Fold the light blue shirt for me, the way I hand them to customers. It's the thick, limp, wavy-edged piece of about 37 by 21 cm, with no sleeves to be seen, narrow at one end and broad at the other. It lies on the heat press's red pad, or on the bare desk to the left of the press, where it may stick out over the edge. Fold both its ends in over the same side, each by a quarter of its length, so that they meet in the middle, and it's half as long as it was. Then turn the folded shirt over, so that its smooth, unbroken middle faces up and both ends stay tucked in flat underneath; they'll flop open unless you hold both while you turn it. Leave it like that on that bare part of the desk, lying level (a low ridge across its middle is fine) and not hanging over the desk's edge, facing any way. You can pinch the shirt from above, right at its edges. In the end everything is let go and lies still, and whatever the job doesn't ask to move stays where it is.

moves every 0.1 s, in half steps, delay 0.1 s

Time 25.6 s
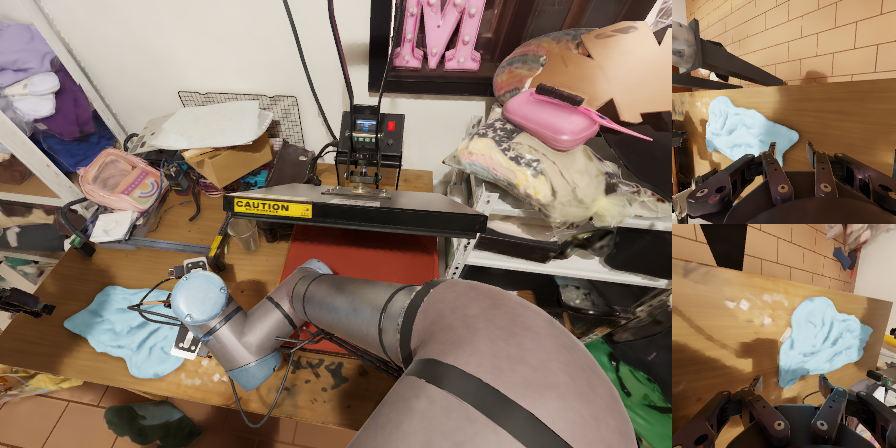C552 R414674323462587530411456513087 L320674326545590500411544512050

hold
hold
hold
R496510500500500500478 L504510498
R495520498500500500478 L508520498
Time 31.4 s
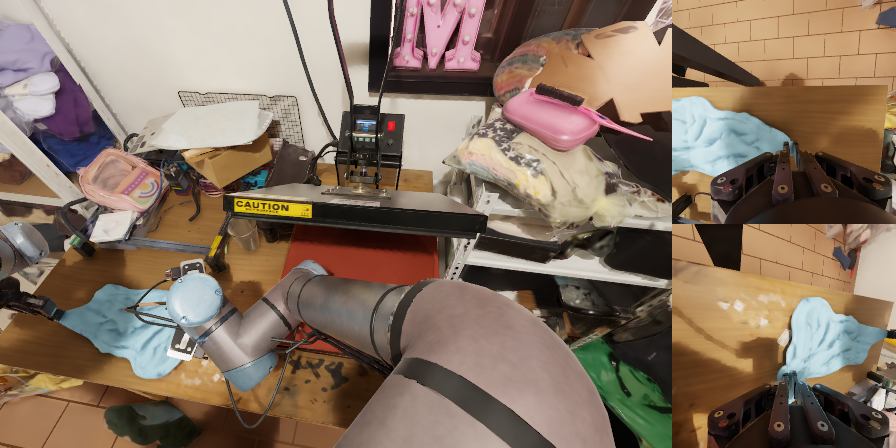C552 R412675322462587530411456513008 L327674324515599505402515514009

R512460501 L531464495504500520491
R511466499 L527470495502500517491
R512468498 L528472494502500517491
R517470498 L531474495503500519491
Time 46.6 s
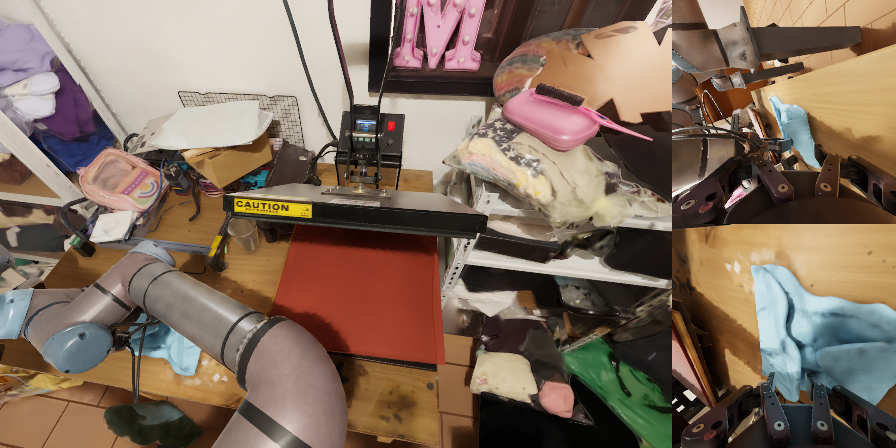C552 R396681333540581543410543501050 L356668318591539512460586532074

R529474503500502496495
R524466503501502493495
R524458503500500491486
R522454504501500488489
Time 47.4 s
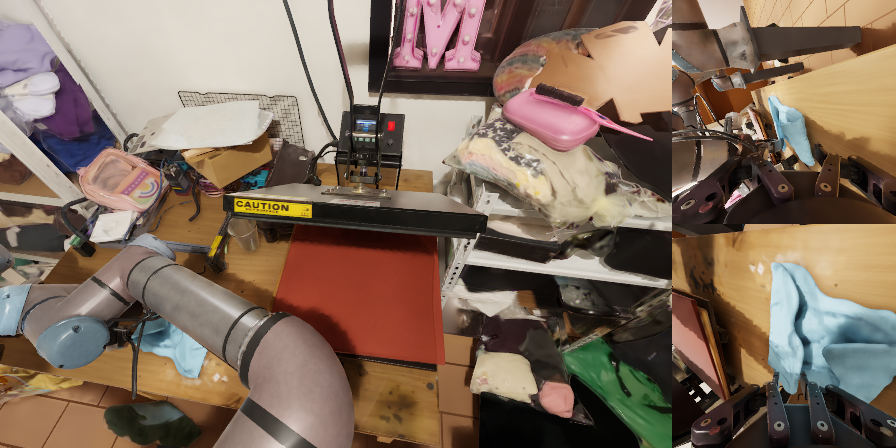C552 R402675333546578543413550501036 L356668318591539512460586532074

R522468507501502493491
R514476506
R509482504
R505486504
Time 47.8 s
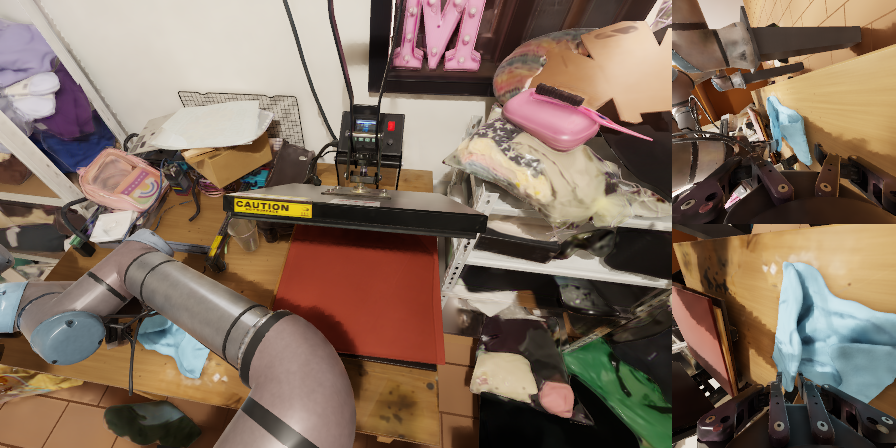C552 R405672334549576543416554501027 L356668318591539512460586532074

R505488504
R502490504
R502490504
R502494504
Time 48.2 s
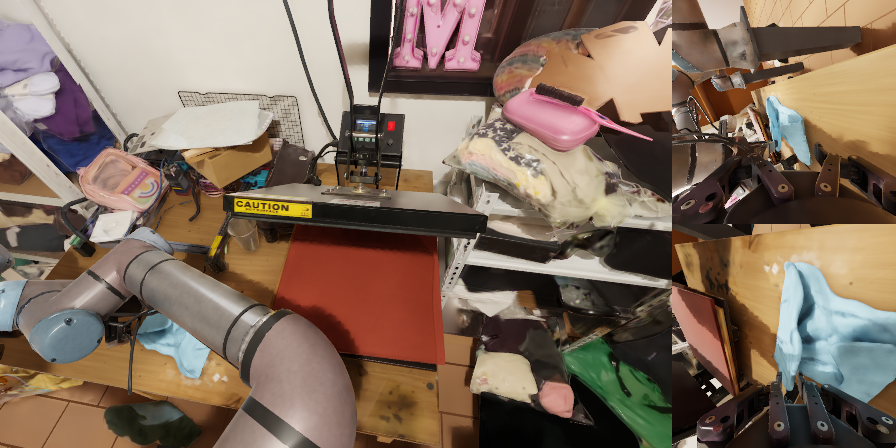C552 R405671334549576542416554501027 L356668318591539512460586532074

R501496502
hold
hold
hold
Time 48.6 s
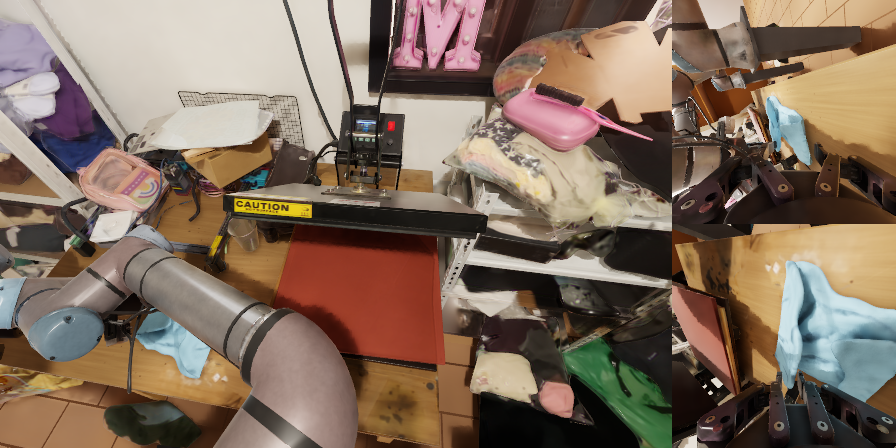C552 R405670334549576543415553502027 L356668318591539512460586532074

hold
hold
hold
hold
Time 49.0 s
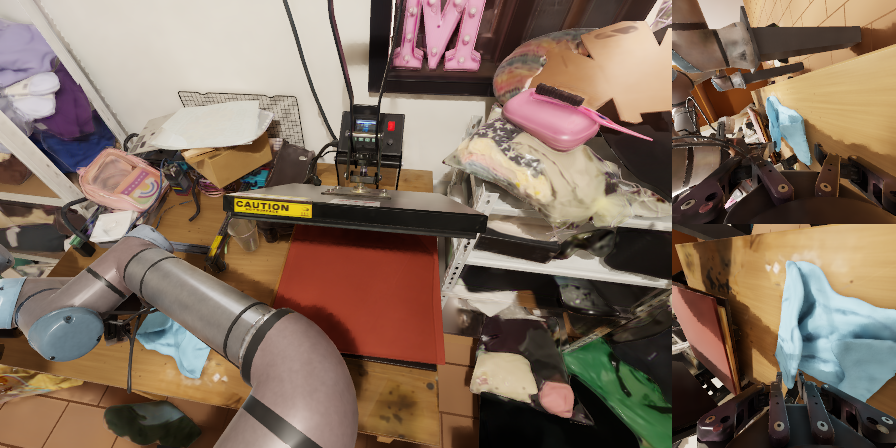C552 R405670334549576543415553502027 L356668318591539512460586532074

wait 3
R507494496500508496500
R517486493500516491500
R521486493499520489500
R522488495499520489500
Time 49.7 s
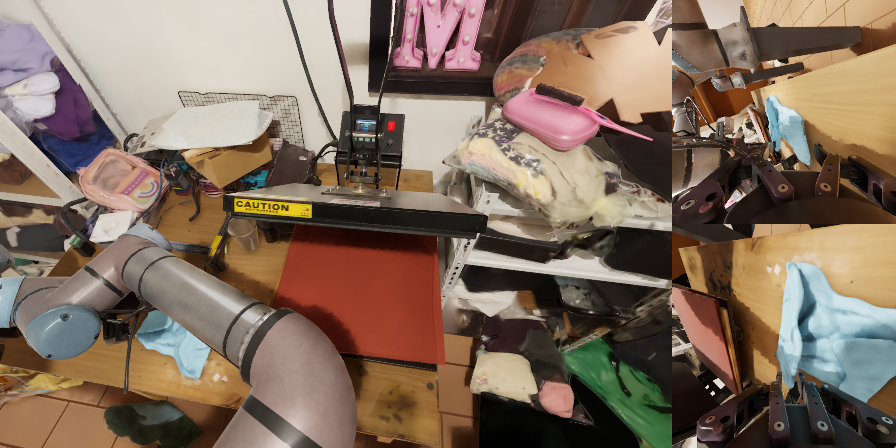C552 R406669334551575541416554504027 L356668318591539512460586532074

R522490495500518491500
R521492498500516491500
R517496498499514494500
R515498499500510496500
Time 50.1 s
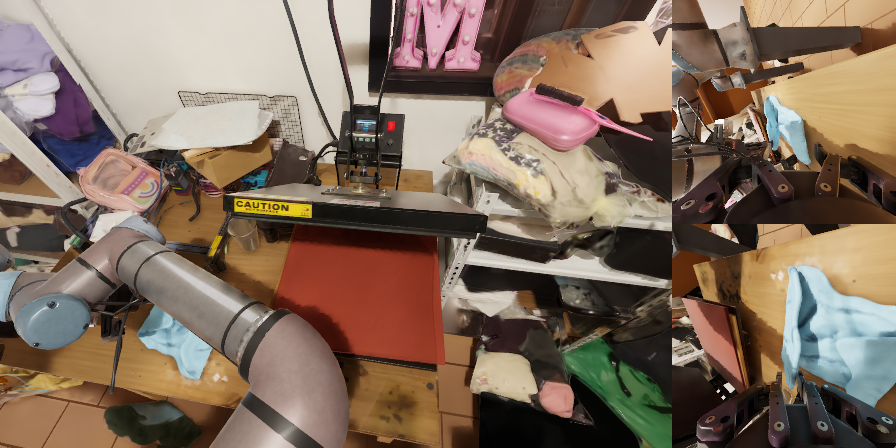C552 R409667333557573537419558510027 L356668318591539512460586532074

R513502500499506498500
R512504498
R512504498
R511502499
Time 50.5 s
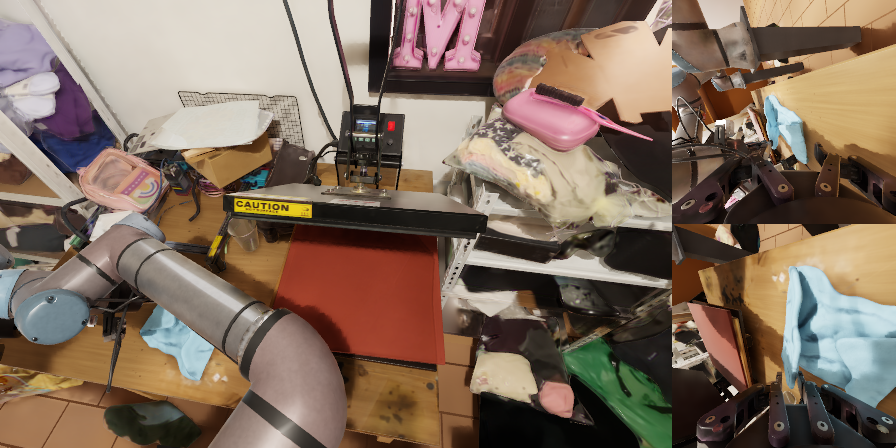C552 R410668333559572535420559512027 L356668318591539512460586532074

R509496500
R507498501
R507500501
R505500502
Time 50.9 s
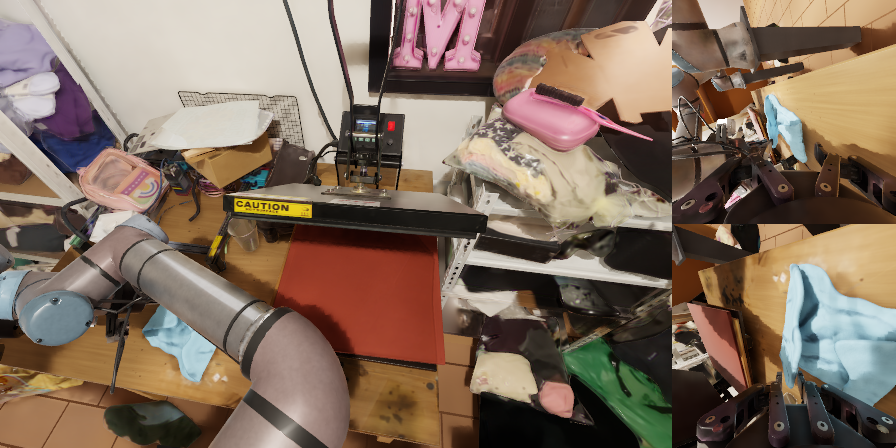C552 R411669332559573535420559512027 L356668318591539512460586532074

R505502502
R505502502
R505502502
R505502502
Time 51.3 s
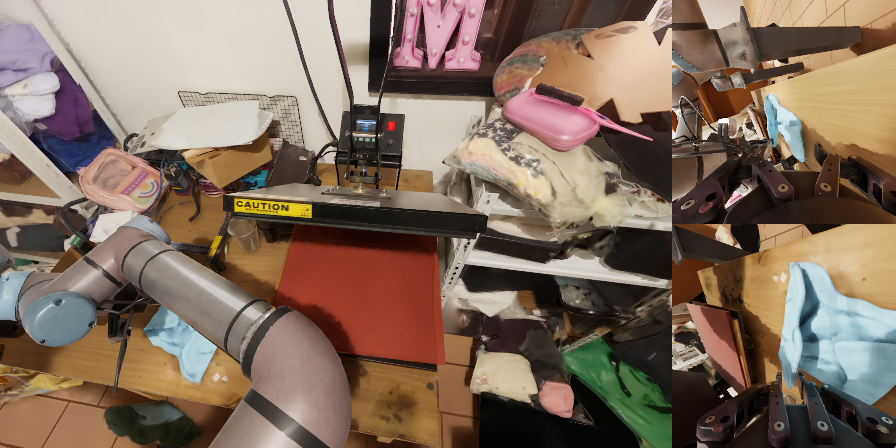C552 R412669332559573535420559512027 L356668318591539512460586532074

R505502502
R504502500
R504500500
R503498501
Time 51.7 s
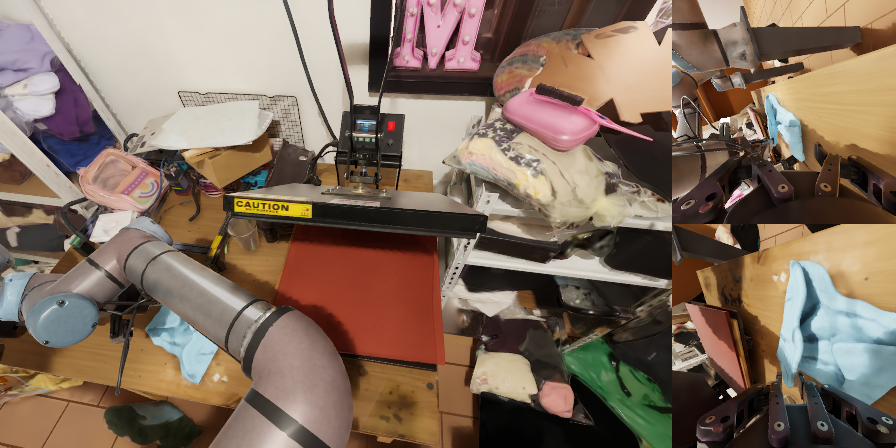C552 R412670332559573535420559512027 L356668318591539512460586532074

R503496501
R501496502
R501494502
R501494502
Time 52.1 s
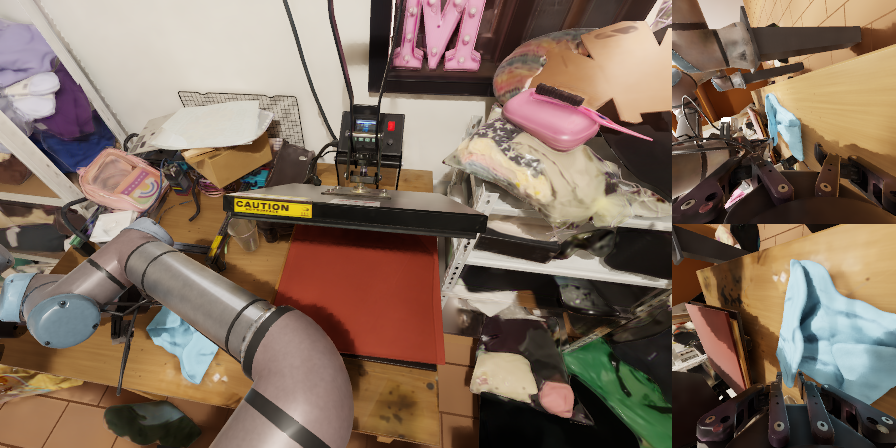C552 R413670332559573535420559512027 L356668318591539512460586532074

R501496502
hold
hold
hold
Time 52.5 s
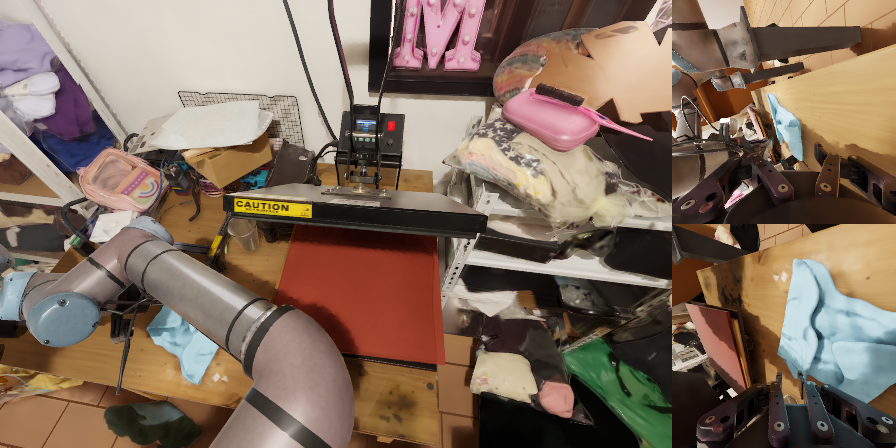C552 R413670332559573535420559513027 L356668318591539512460586532074

hold
hold
hold
hold
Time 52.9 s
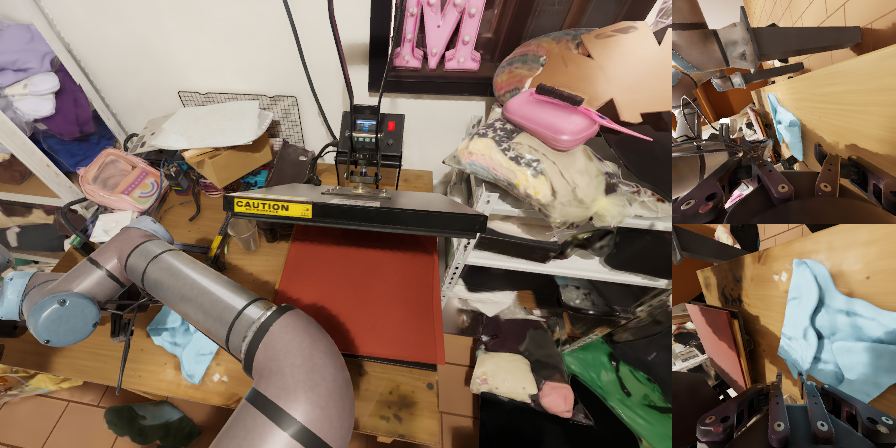C552 R413670332559573535420559513027 L356668318591539512460586532074

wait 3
R489508497497510504506
R478514493494518510506
R473518492493522513506
R475528491491530516515
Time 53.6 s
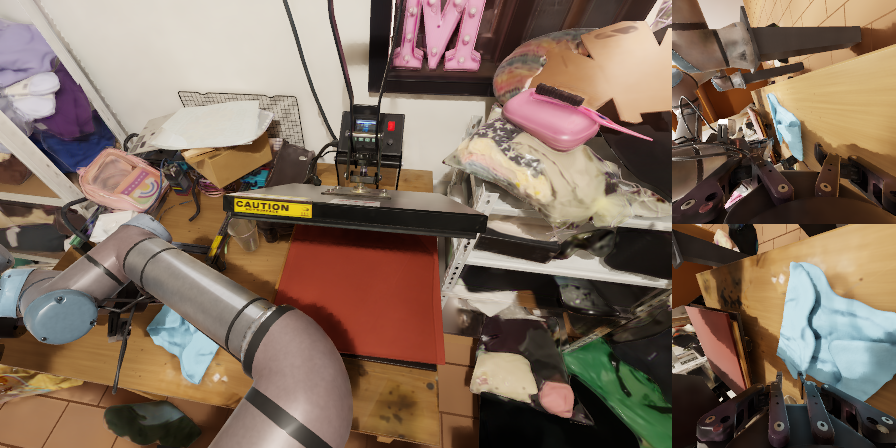C552 R412670332559574532419558515028 L356668318591539512460586532074

R476532488489534522511
R487540489491528516509
R499544489493520513509
R506544490497512506500
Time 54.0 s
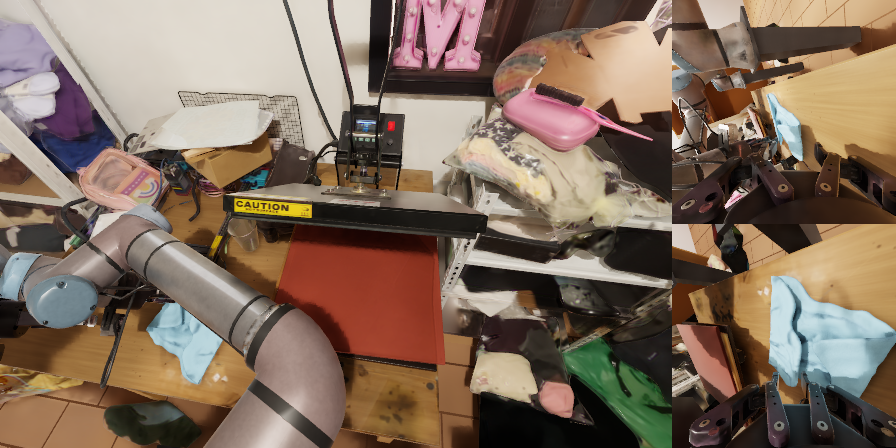C552 R409673331556580522418552522040 L356668318591539512460586532074

R514546493497506504500
R517540493
R516530496
R510524497500502500486
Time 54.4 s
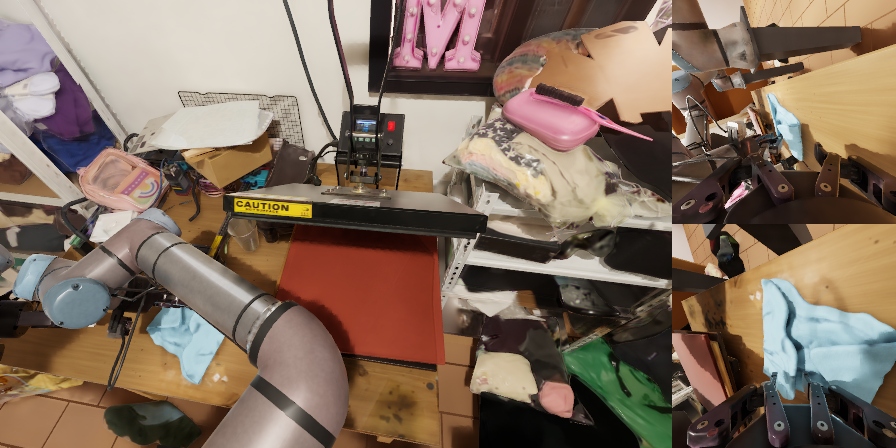C552 R410679330555581519417551525042 L356668318591539512460586532074

R504516498500502500486
R499508498500500500460
R497506499500500500460
R497502499500500500467
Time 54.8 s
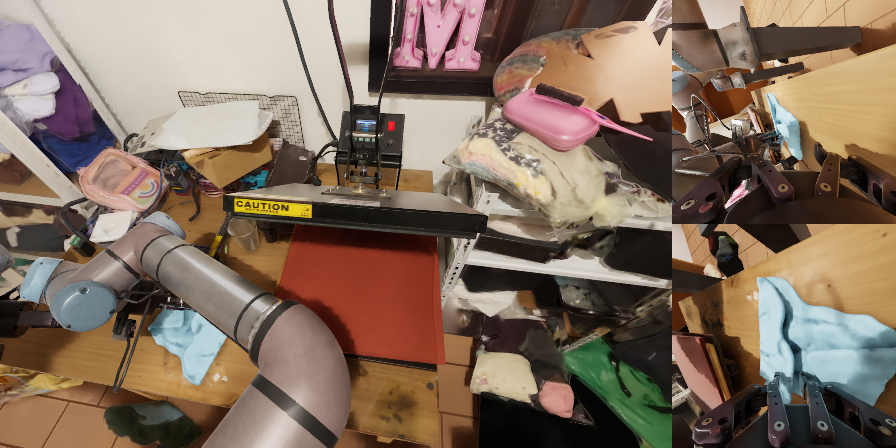C552 R411681329555581519417551525030 L356668318591539512460586532074

R498500501500500500472
R502490499500502500482
R507480496500502500485
R511470494500502500485
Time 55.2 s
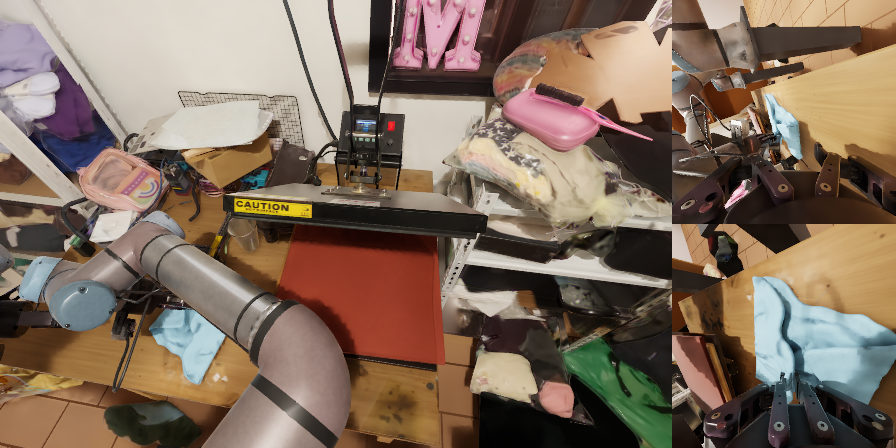C552 R411680329555581519417550525015 L356668318591539512460586532074

R512460493500502500485
R513452495
R520454494500504500490
R523456492
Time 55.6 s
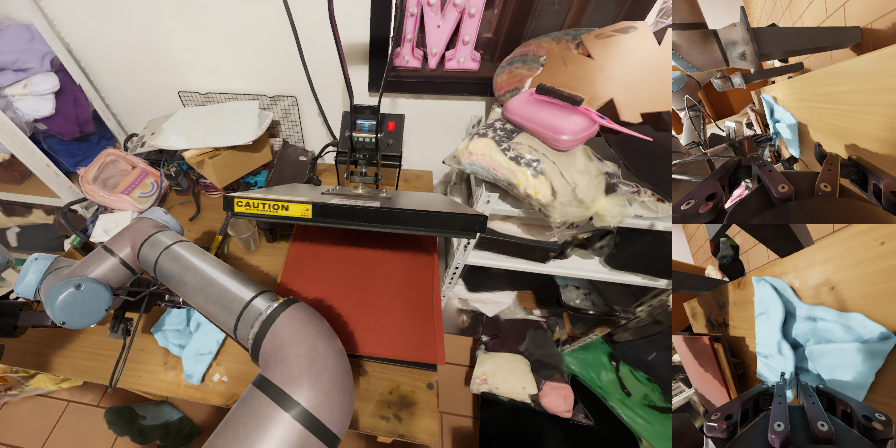C552 R412676329555581518418550526015 L356668318591539512460586532074

R527458490500506500490
R530460489500506500490
R530460489500506500490
R531462490500506500490
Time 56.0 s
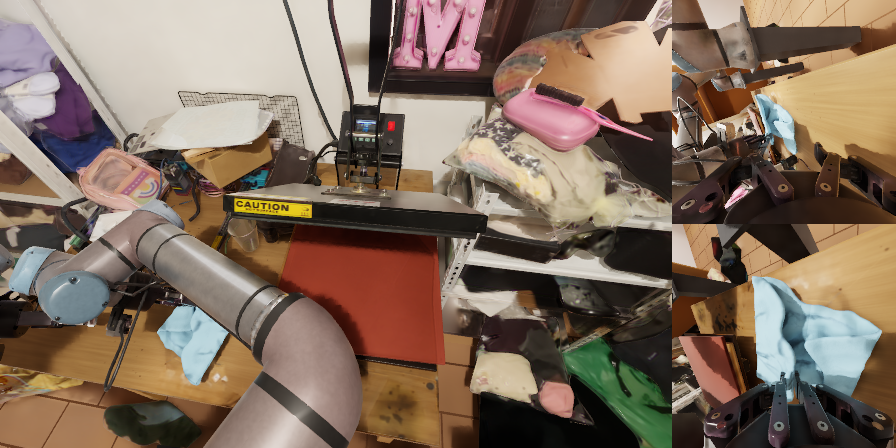C552 R415671328556581517418551527015 L356668318591539512460586532074

R523470492
R516480496
R508488498
R504492500
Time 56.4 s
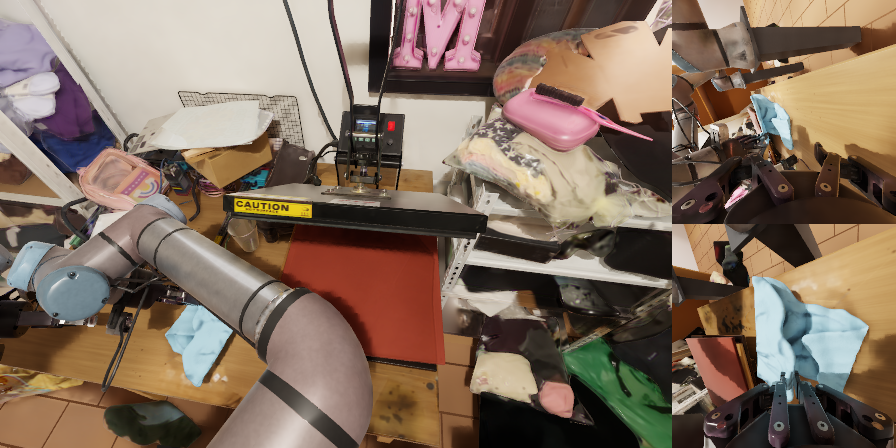C552 R418668327556581516419551529014 L356668318591539512460586532074

R503496501
hold
hold
hold
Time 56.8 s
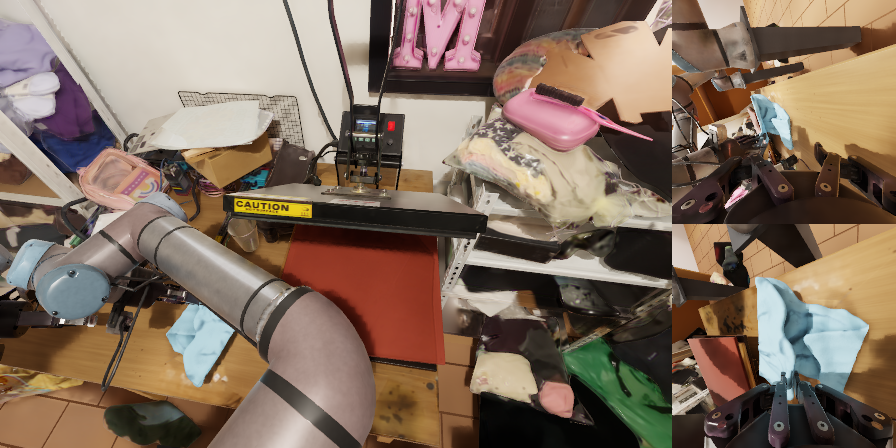C552 R418667326556581516419551529013 L356668318591539512460586532074

hold
hold
hold
hold
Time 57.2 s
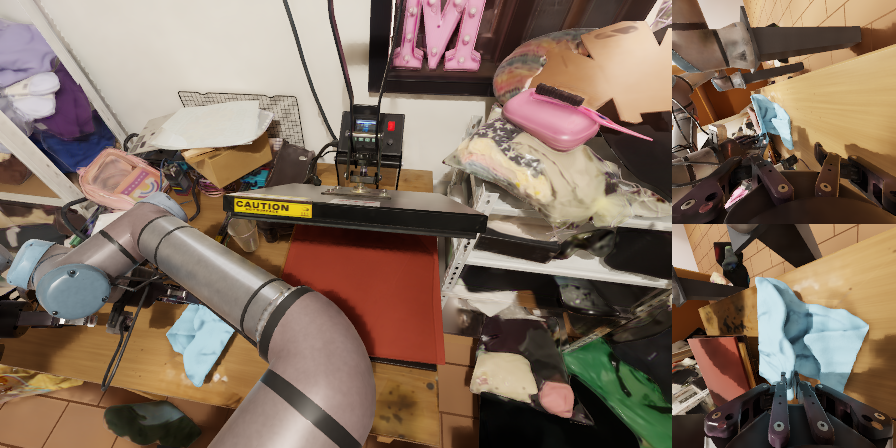C552 R418667327556581516419550529013 L356668318591539512460586532074

hold
hold
hold
hold
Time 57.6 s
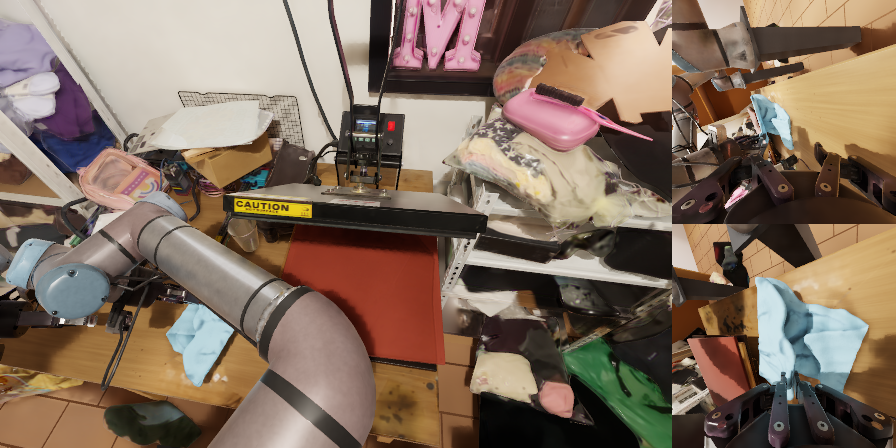C552 R418667327556581516419550529013 L356668318591539512460586532074

hold
hold
hold
hold
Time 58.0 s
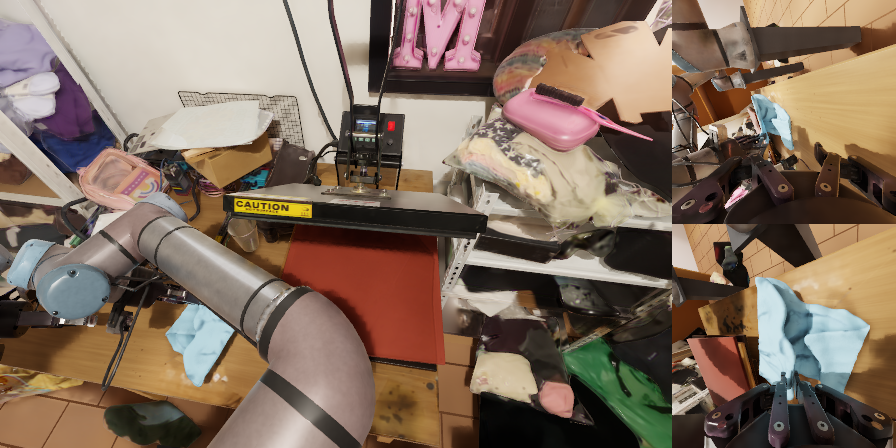C552 R418667327556581516419550529013 L356668318591539512460586532074

hold
hold
hold
R489492501507494510490 L500500504
R479484502514488518490 L501502506500504500500
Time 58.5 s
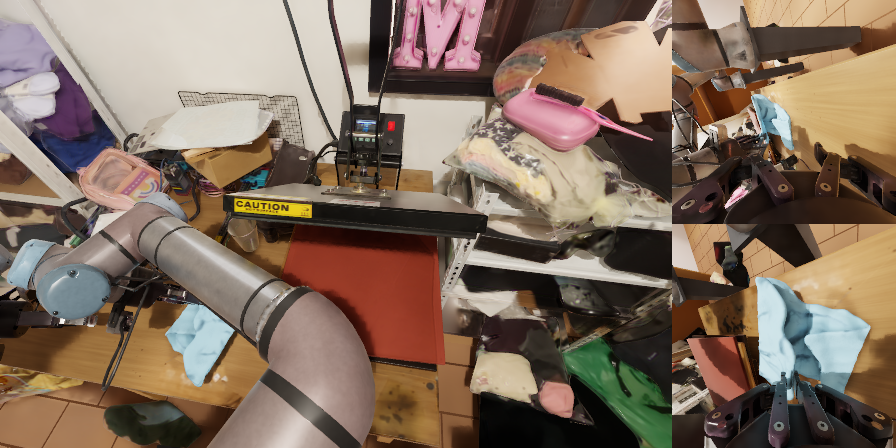C552 R418667327556581516419550529013 L356668318591539512460586532074

R480482501514488518490 L501502506
R474470502518484522490 L501504511
R472470503520484525490 L503504514500506500500
R472470503519484524490 L501504515
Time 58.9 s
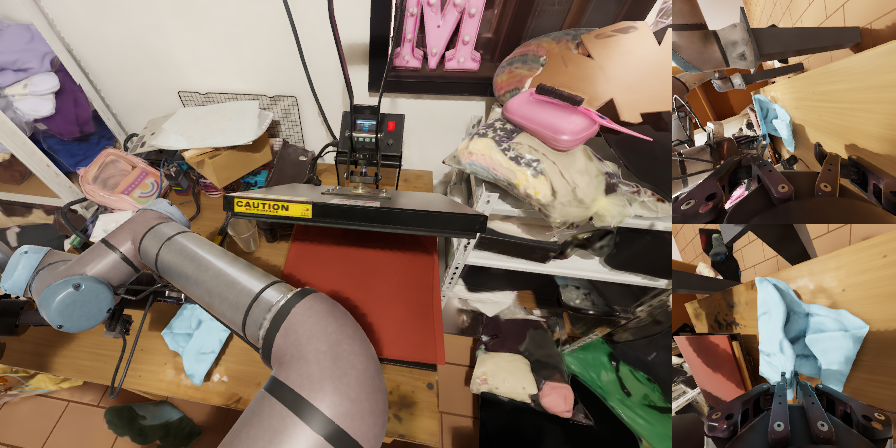C552 R416666327549584523414543528013 L356668319592539511460586532074

R470468503520484525490 L504506516
R470468503522484525490 L505506518
R469466501525484525490 L508506519498504501500
R469466501525484525490 L509506520
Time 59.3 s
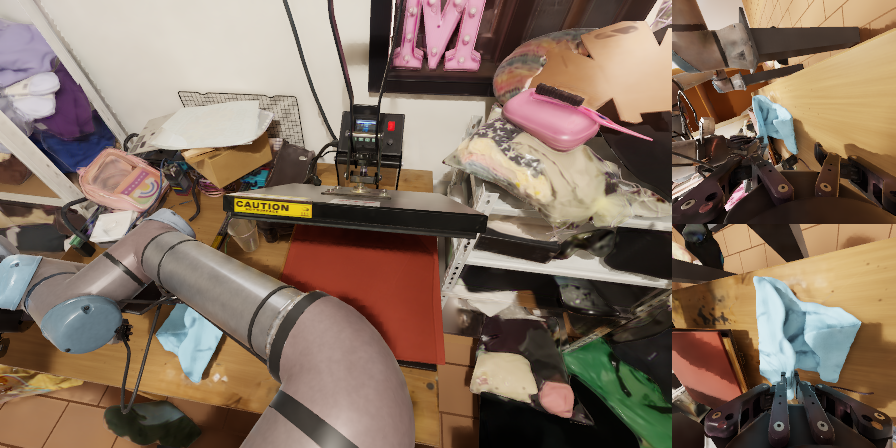C552 R412664328539586533409532525013 L357669321592539509461586533074

R469464501525482525490 L511508526500504500500
R469464501525482525490 L515510528
R470464500525482525490 L519510531500504500500
R470464500527482526490 L520512533
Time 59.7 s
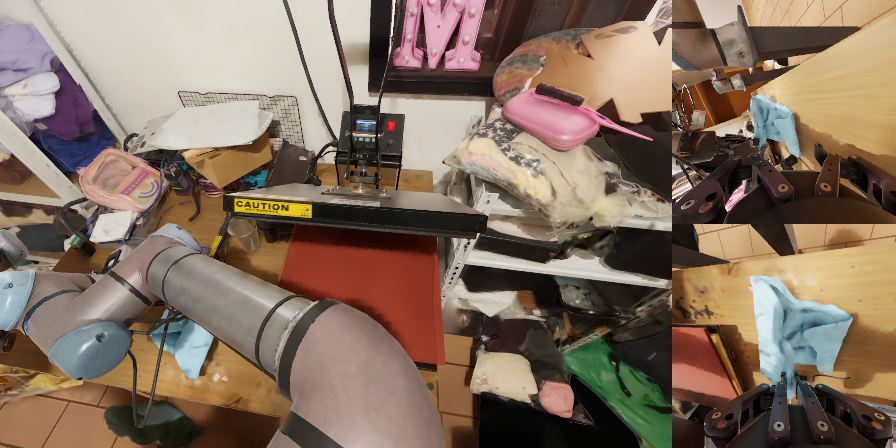C552 R408660328527585545404520521013 L358669323592539508461586533074

R472466499527484524490 L522512533500504500500
R476468497523484522490 L524512533
R480472497518486517490 L522510529
R485474497517488516490 L521510527500504500500
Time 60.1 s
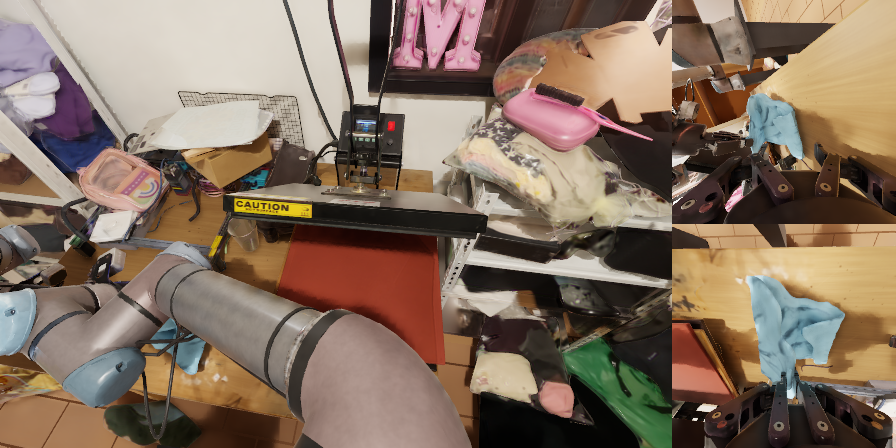C552 R405657328515582555402508515013 L360671327592539507461586534074

R485476497516488514490 L520510525
R486478496516490514490 L520510525
R489482497513492511490 L517510520
R491484496512492510490 L517508518
